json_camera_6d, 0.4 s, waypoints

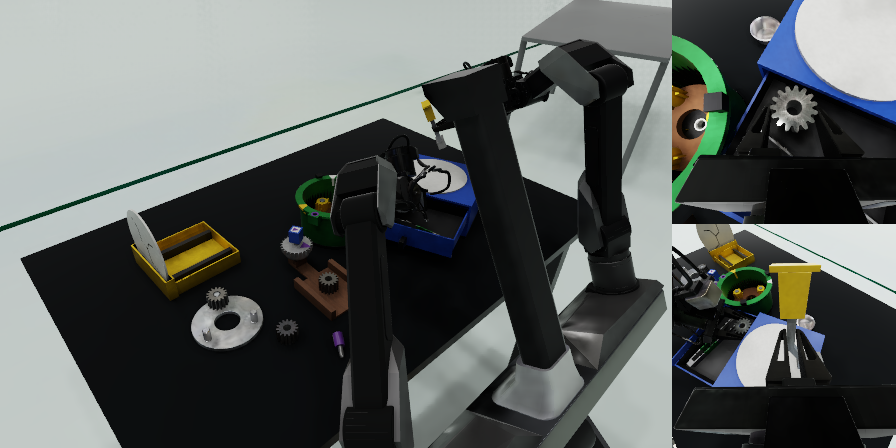R 247 -236 1143, -90 31 29, 6 -58 81, 10. L 152 -50 1126, 5 4 100, 100 2 -6, 50. Camera 694, 0 -81 -59
{"right": {"position": [0.247, -0.236, 1.143], "rotation": [-0.422, -0.749, -0.511, 0.057, -0.584, 0.810], "gripper": 0.010}, "left": {"position": [0.152, -0.050, 1.126], "rotation": [0.022, -0.999, 0.040, 0.998, 0.020, -0.056], "gripper": 0.050}}

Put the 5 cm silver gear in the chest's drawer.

{"right": {"position": [0.247, -0.236, 1.144], "rotation": [-0.422, -0.749, -0.511, 0.058, -0.584, 0.809], "gripper": 0.000}, "left": {"position": [0.154, -0.048, 1.136], "rotation": [0.029, -0.998, 0.047, 0.998, 0.026, -0.055], "gripper": 0.009}}
